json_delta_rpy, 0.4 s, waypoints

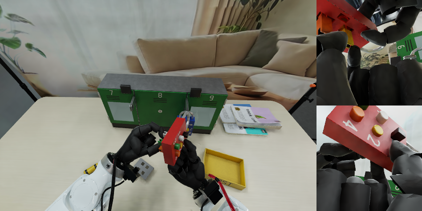R 369 -67 273, 54 0 84, -38 -89 24, 22, tips -4 -137 189, -3 -165 188, -20 -127 109, -5 -129 101, 11 -124 92. L 360 -20 290, -22 -81 55, 93 -35 -14, 7, tips -16 130 185, -21 147 179, -34 122 110, -15 126 104, -3 128 97. Camera 161 -12 613, 71 1 -70, 0 -100 -1

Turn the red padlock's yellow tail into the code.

{"right": {"position": {"x": -0.3, "y": 0.3, "z": 1.4}, "rotation": {"roll": 0.2, "pitch": 0.0, "yaw": 0.1}, "grip": 0.00, "thumb": {"thumb_x": -0.3, "thumb_y": -0.3, "thumb_z": 0.0}, "index": {"index_x": -0.3, "index_y": -0.6, "index_z": 0.4}}, "left": {"position": {"x": 1.6, "y": 1.3, "z": 0.0}, "rotation": {"roll": 0.4, "pitch": -0.4, "yaw": 0.0}, "grip": 0.19, "thumb": {"thumb_x": -4.1, "thumb_y": -5.1, "thumb_z": 2.5}, "index": {"index_x": -1.3, "index_y": 2.1, "index_z": 1.6}}}
